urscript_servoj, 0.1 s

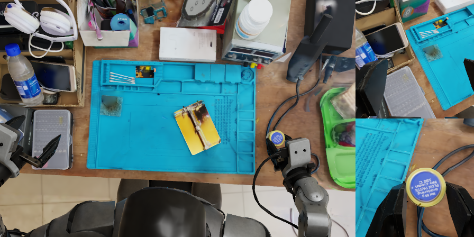R joints 38 -50 -36 -39 54 40 21, 197 -257 70, 72 26 -64, 32 -95 -2, 40. L joints 40 65 104 -36 -62 85 -59, 160 281 217, 73 -32 -60, -36 -93 5, 80. Camera 152 15 853, 9 -2 -100, 10 -99 3
servoj([0.6651, -0.8745, -0.6338, -0.6850, 0.9461, 0.6983, 0.3650]) # right
rq_move(128) # right
servoj([0.6998, 1.1406, 1.8186, -0.6252, -1.0805, 1.4914, -1.0267]) # left
rq_move(0) # left

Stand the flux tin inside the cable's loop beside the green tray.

servoj([0.7694, -0.8287, -0.6942, -0.5506, 0.8469, 0.5760, 0.5263]) # right
rq_move(255) # right
